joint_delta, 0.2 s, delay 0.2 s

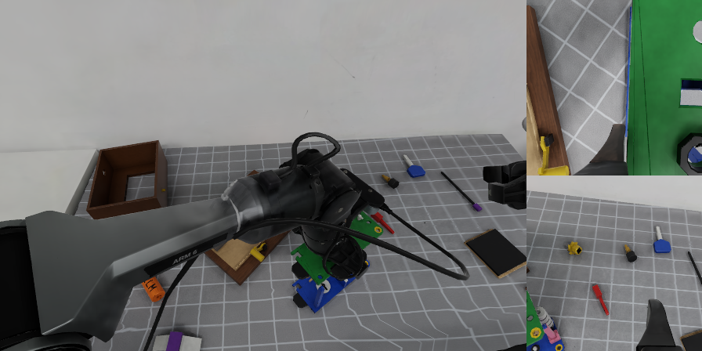R joints 7 48 -45 -6 40 3, 268 -278 298, 77 3 -64, 10 -99 7, 37. L joints -58 109 -84 2 57 -7, 238 -54 147, 15 -18 -97, -81 -59 -1, 67. Camera 11 38 597, 66 2 -75, 0 -100 -3

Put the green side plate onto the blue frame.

R500500500500500500499 L494499511497475495459
